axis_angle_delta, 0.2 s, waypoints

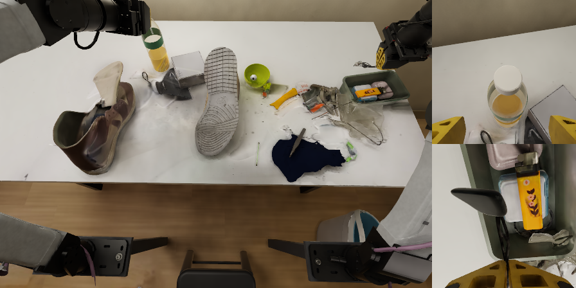R 469 -422 122, 8 -2 -100, -100 -5 -8, 1. L 509 209 221, 79 -15 -59, -18 -98 1, 58. Camera 57 2 542, 39 1 -92, 2 -100 -1

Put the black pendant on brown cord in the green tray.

right position: 0.2 -1.5 -1.9; rotation: 0.22 0.51 0.83 3.5; gripper: 0.0
left position: 0.0 0.0 0.0; rotation: -0.15 -0.03 -0.99 0.1; gripper: 5.8
